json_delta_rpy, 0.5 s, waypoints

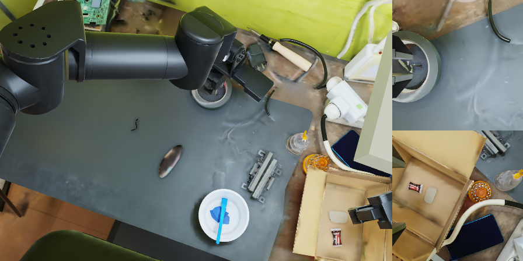R 312 -323 179, 0 1 -100, 61 -79 0, 69. L 496 56 54, 0 0 -100, -95 31 0, 20. Camera 157 -23 873, 25 10 -96, 36 -93 0

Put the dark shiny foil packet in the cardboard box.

{"right": {"position": {"x": 0.2, "y": 0.2, "z": 0.1}, "grip": 0.66}, "left": {"position": {"x": -3.2, "y": 167.2, "z": 9.2}, "rotation": {"roll": -0.6, "pitch": 0.6, "yaw": 0.5}, "grip": 0.20}}
